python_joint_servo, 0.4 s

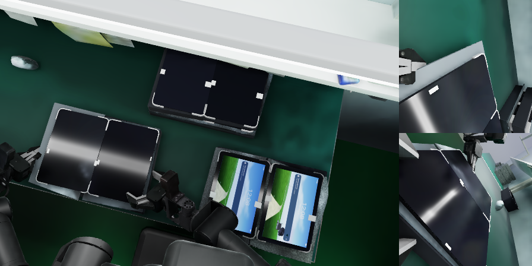R joints -9 -7 63 -88 -33 18 1, 253 255 37, 29 88 -37, 79 -44 -44, 107. L joints 22 32 41 -70 7 -2 -64, 273 592 26, 73 -30 -62, -38 -92 -1, 0. Camera 137 24 1300, 24 6 -97, 25 -97 0
right.servo_j([-0.159, -0.120, 1.099, -1.544, -0.577, 0.313, 0.017])
right.gripper.move(0.107)
left.servo_j([0.392, 0.565, 0.723, -1.217, 0.125, -0.033, -1.112])
left.gripper.move(0.000)

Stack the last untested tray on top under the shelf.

right.servo_j([-0.209, -0.149, 1.171, -1.612, -0.625, 0.290, -0.050])
left.servo_j([0.417, 0.544, 0.754, -1.280, 0.160, -0.043, -1.141])
